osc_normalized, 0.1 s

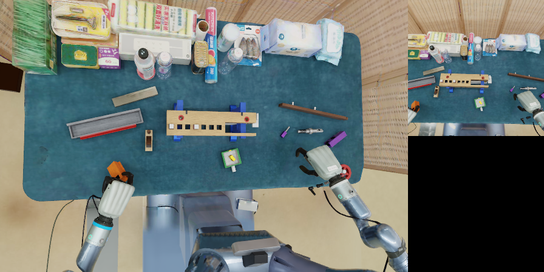R 290 -268 155, -13 39 -91, 93 36 2, 34, tips -19 95 119, -36 122 141, -40 78 98, -55 78 85, -68 79 71. L 242 369 101, 44 11 -89, 70 -66 27, 35, tips -6 96 120, 12 123 147, 17 79 86, 33 80 75, 51 81 70. Camera 352 246 948, 4 -20 -98, -1 -98 20

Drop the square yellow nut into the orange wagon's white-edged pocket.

[-0.031, 0.136, -0.069, 0.005, 0.012, 0.055, 0.40, 0.000, 0.000, 0.000, 0.000, 0.000, 0.000, 0.000, 0.000, 0.000, 0.000, 0.000, 0.000, 0.000, 0.000, 0.000, 0.017, -0.049, 0.042, -0.169, 0.076, -0.001, 1.00, 0.000, 0.000, 0.000, 0.000, 0.000, 0.000, 0.000, 0.000, 0.000, 0.000, 0.000, 0.000, 0.000, 0.000, 0.000]
